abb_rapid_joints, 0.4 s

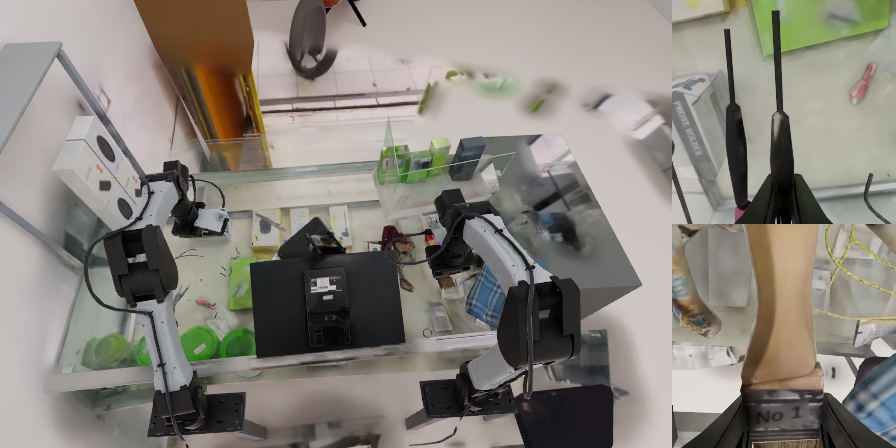R joints 5 91 69 -68 0 -2, 273 -284 96, -1 0 -100, 13 -99 0, 36. L joints 7 134 112 -64 1 105, 468 362 27, 7 -1 -100, -99 15 -7, 8. Camera -103 -3 937, 53 -3 -85, -6 -100 0
T_ROB_R: MoveAbsJ [5.2,91.5,68.8,-67.8,-0.2,-2.2], vmax, fine, tool0;
T_ROB_R: g_MoveTo 36.2;
T_ROB_L: MoveAbsJ [6.7,134.0,112.2,-64.2,1.2,105.4], vmax, fine, tool0;
T_ROB_L: g_MoveTo 8.2;

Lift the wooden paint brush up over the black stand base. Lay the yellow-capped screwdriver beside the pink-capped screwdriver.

T_ROB_R: MoveAbsJ [5.9,90.2,67.9,-66.3,-1.6,-3.0], vmax, fine, tool0;
T_ROB_R: g_MoveTo 0.0;
T_ROB_L: MoveAbsJ [6.7,136.1,112.5,-63.8,0.9,105.5], vmax, fine, tool0;
T_ROB_L: g_MoveTo 0.0;
